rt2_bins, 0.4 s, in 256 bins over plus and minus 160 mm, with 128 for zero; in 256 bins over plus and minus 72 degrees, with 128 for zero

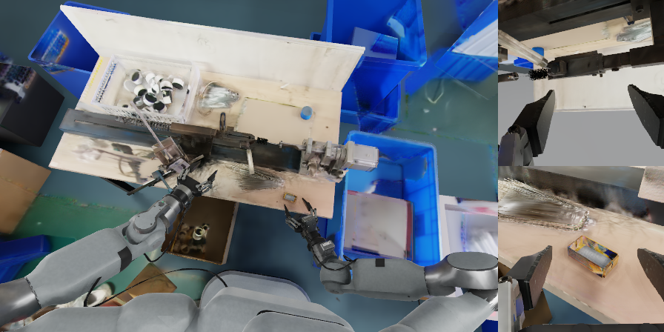R 395 -59 40, 80 46 -38, 50 -87 0, 76. L 429 268 203, 85 -31 -42, 34 94 0, 63. Camera 160 77 1046, 33 6 -94, 17 -98 0

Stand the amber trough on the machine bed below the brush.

0 142 137 112 128 128 128 58 128 128 128 128 128 128 94
